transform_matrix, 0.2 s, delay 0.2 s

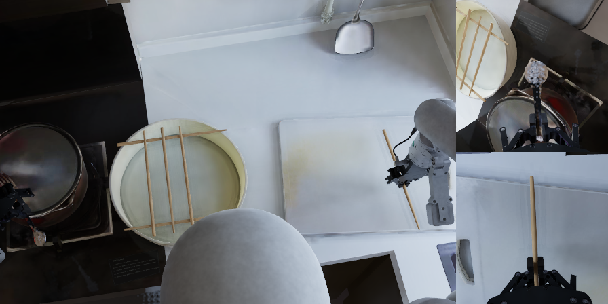R 351 -402 60, -2 0 -100, -4 100 0, 5. L 352 363 209, 8 -47 -88, -48 76 -45, 7. Camera -37 40 1196, 41 -6 -91, -15 -99 0
right matrix: -0.999 -0.039 -0.021 0.351 -0.039 0.999 0.000 -0.402 0.021 0.001 -1.000 0.060; gripper: 0.005
left matrix: -0.874 -0.479 0.077 0.352 -0.456 0.755 -0.471 0.363 0.167 -0.447 -0.879 0.209; gripper: 0.007

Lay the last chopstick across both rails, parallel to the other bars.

right matrix: -0.999 -0.038 0.002 0.357 -0.038 0.999 0.003 -0.402 -0.002 0.003 -1.000 0.074; gripper: 0.000
left matrix: -0.875 -0.479 0.077 0.352 -0.455 0.756 -0.470 0.363 0.167 -0.446 -0.879 0.209; gripper: 0.000
